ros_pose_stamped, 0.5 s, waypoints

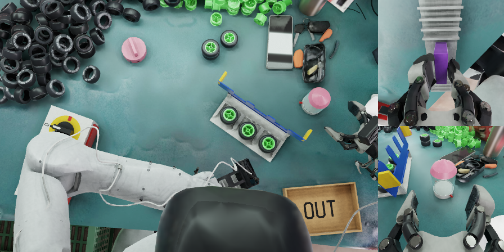R 433 -343 81, 64 75 -17, 76 -65 0, 88. L 199 -29 72, 6 -12 -99, -87 -49 1, 22. Camera 167 31 1299, 17 1 -99, 7 -100 0
right_pose: {position: {x: 0.4332, y: -0.3434, z: 0.0812}, orientation: {x: -0.695, y: -0.321, z: -0.584, w: 0.270}}
right_gripper: {position: 0.0883}
left_pose: {position: {x: 0.1994, y: -0.0288, z: 0.0721}, orientation: {x: 0.861, y: -0.504, z: 0.055, w: 0.036}}
left_gripper: {position: 0.0217}

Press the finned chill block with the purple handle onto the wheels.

right_pose: {position: {x: 0.4332, y: -0.3435, z: 0.0811}, orientation: {x: -0.695, y: -0.321, z: -0.584, w: 0.270}}
right_gripper: {position: 0.0889}
left_pose: {position: {x: 0.2949, y: -0.0714, z: 0.0982}, orientation: {x: 0.683, y: -0.727, z: 0.046, w: 0.048}}
left_gripper: {position: 0.0000}
